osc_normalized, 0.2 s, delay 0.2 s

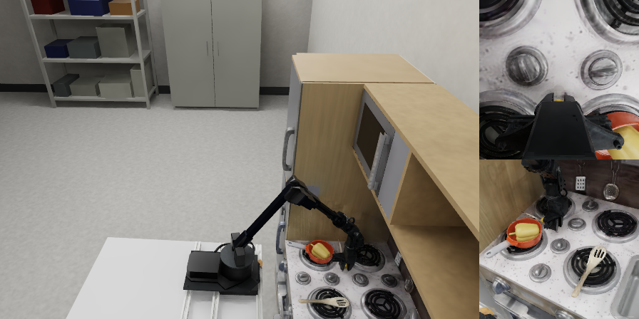R 367 88 20, -1 0 -100, -100 -5 1, 14. Camera 36 -755 970, -3 85 -53, 100 4 0

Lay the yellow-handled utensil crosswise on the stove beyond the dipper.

[-0.007, -0.001, -0.004, 0.002, 0.003, -0.003, -0.49]
